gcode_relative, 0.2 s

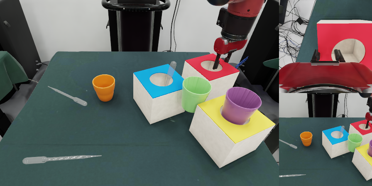R 526 287 107, 0 0 -100, 38 -92 0, 32. Camera 1070 -35 458, -75 5 -66, 4 100 2

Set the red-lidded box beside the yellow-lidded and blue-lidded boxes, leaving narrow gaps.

G91 G1 X0.3 Y0.0 Z0.2 A0.0 B0.2 C-0.4 S42.0
